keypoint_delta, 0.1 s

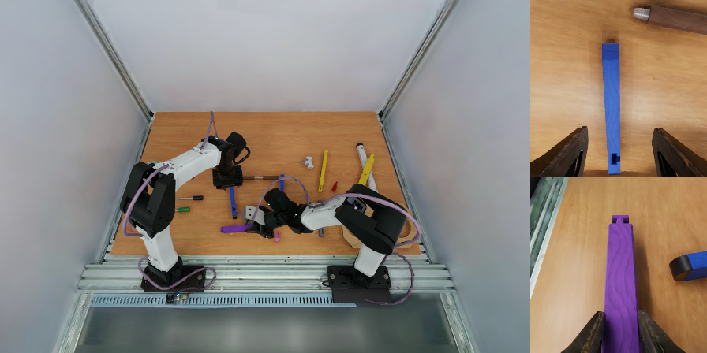R -61 821 269, -80 59 -5, -3 5 100, 22. L -126 780 415, 3 100 3, 99 -3 15, 45. Camera 858, 0 86 51, 100 0 0

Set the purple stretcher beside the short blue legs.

R491509496495496532497493488 L499496498497502495488498492
